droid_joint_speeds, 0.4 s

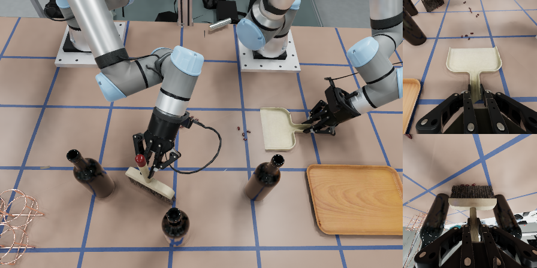R joints 119 -60 104 -165 -128 226, 618 -66 146, 62 -34 -71, 48 88 0, 20. L joints -43 -106 -127 -63 68 143, 397 458 20, 0 -55 -83, -100 1 0, 27. Camera 872 47 801, -49 4 -87, 1 100 4

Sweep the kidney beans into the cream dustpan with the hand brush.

[0.06, -0.06, 0.11, -0.08, 0.02, -0.04, 1.00, 0.00, 0.00, 0.00, 0.00, 0.00, 0.00, 1.00]
